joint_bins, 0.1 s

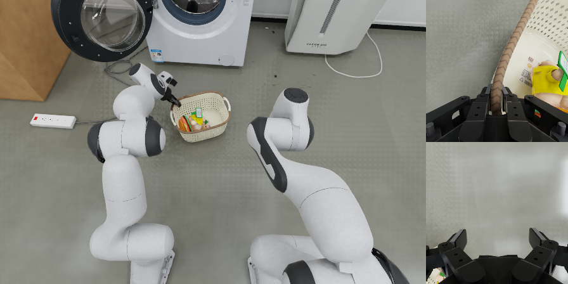R joints 1 -31 6 -145 5 115 55, 384 -195 317, 2 3 -100, -99 10 -2, 85. L joints 5 37 1 -93 -38 131 24, 720 235 129, 17 -44 -88, -64 -73 24, 10. Camera -100 1 1175, 50 2 -87, 7 -100 1

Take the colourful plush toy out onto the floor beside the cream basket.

129 142 132 141 130 130 139 255 125 122 131 125 131 127 121 1
